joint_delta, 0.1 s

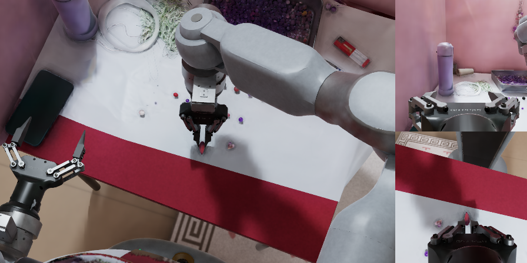R joints 23 86 -88 77 13 40 -73, 350 13 14, -38 -10 -92, -24 97 0, 10. L joints 147 -73 -35 -142 -13 -14 -16, 276 267 156, 97 5 -22, 5 -100 0, 102. Camera 86 -59 1147, 24 8 -97, 30 -95 0

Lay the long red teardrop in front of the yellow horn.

R515494512511516497483493
